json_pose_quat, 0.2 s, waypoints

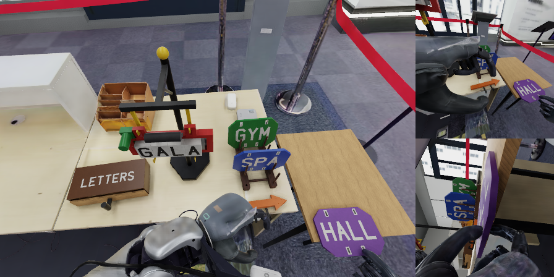R 258 -463 4, 89 45 -5, 2 -15 -99, 8, tips 71 117 115, 58 128 125, 38 110 68, 21 117 74, -1 120 70. L 276 -132 206, -23 -64 -74, -80 55 -23, 46, tips 55 -89 138, 44 -152 138, 17 -115 74, -1 -124 83, -22 -128 77. Camera 227 -36 638, 58 0 -82, -4 -100 -3
{"right": {"position": [0.258, -0.463, 0.004], "rotation": [0.561, -0.643, 0.335, -0.400], "gripper": 0.008, "thumb": [0.071, 0.117, 0.115], "index": [0.058, 0.128, 0.125], "middle": [0.038, 0.110, 0.068], "ring": [0.021, 0.117, 0.074], "little": [-0.001, 0.120, 0.070]}, "left": {"position": [0.276, -0.132, 0.206], "rotation": [0.256, 0.396, -0.843, 0.257], "gripper": 0.046, "thumb": [0.055, -0.089, 0.138], "index": [0.044, -0.152, 0.138], "middle": [0.017, -0.115, 0.074], "ring": [-0.001, -0.124, 0.083], "little": [-0.022, -0.128, 0.077]}}

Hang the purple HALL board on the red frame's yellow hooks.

{"right": {"position": [0.258, -0.463, 0.015], "rotation": [0.560, -0.644, 0.335, -0.400], "gripper": 0.000}, "left": {"gripper": 0.050, "thumb": [0.055, -0.089, 0.137], "index": [0.044, -0.151, 0.138]}}
